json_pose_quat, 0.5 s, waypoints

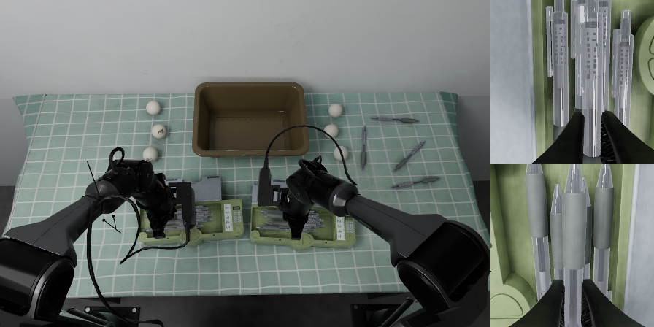R 240 -114 70, -2 -2 -100, 99 -10 -2, 10. L 249 171 72, 0 -19 -98, -100 -8 2, 10. Camera 4 12 871, 42 -2 -91, -2 -100 1
{"right": {"position": [0.240, -0.114, 0.070], "rotation": [0.002, -0.742, -0.670, 0.014], "gripper": 0.010}, "left": {"position": [0.249, 0.171, 0.072], "rotation": [0.071, 0.733, -0.673, 0.066], "gripper": 0.010}}

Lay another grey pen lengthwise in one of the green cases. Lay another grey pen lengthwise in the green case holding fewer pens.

{"right": {"position": [0.241, -0.110, 0.058], "rotation": [0.001, -0.736, -0.677, 0.012], "gripper": 0.000}, "left": {"position": [0.248, 0.169, 0.059], "rotation": [0.071, 0.728, -0.678, 0.068], "gripper": 0.000}}
